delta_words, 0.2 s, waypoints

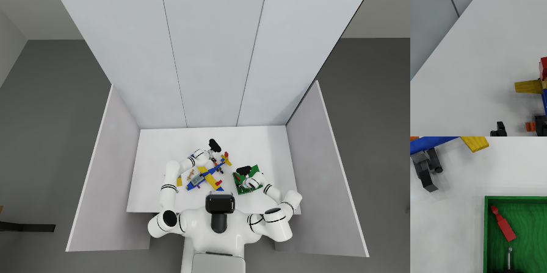R 223 1499 382, -11 98 15, 97 7 23, 23. L 26 1404 568, 21 91 35, 58 17 -80, 49. Camera 1522, -2 89 46, 100 2 0

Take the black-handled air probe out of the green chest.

R down 1 tipaway 0 open 1 L right 0 tipaway 0 open 1
